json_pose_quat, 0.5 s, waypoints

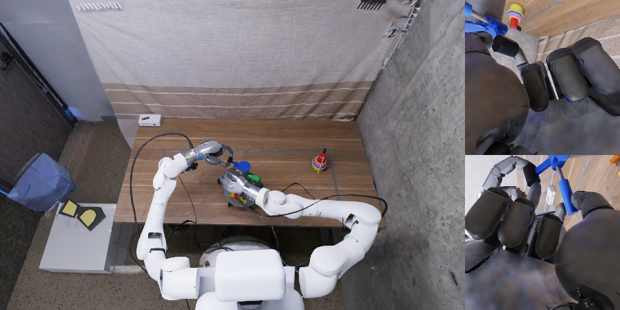R 466 60 321, 78 2 -63, -34 -83 -45, 11, tips -44 -155 227, -43 -171 228, -22 -142 136, 2 -144 130, 17 -149 127. L 535 62 351, -16 -63 -76, 95 -31 6, 28, tips -73 151 214, -70 186 215, -40 150 120, -16 154 117, 1 158 112. Camera -108 40 1402, 54 1 -84, -1 -100 -2
{"right": {"position": [0.466, 0.060, 0.321], "rotation": [0.136, -0.864, 0.261, -0.409], "gripper": 0.011, "thumb": [-0.044, -0.155, 0.227], "index": [-0.043, -0.171, 0.228], "middle": [-0.022, -0.142, 0.136], "ring": [0.002, -0.144, 0.130], "little": [0.017, -0.149, 0.127]}, "left": {"position": [0.535, 0.062, 0.351], "rotation": [0.224, 0.767, 0.542, -0.260], "gripper": 0.028, "thumb": [-0.073, 0.151, 0.214], "index": [-0.070, 0.186, 0.215], "middle": [-0.040, 0.150, 0.120], "ring": [-0.016, 0.154, 0.117], "little": [0.001, 0.158, 0.112]}}

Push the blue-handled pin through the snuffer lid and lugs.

{"right": {"position": [0.472, 0.057, 0.321], "gripper": 0.000, "index": [-0.043, -0.170, 0.228]}, "left": {"gripper": 0.031, "thumb": [-0.072, 0.151, 0.214]}}
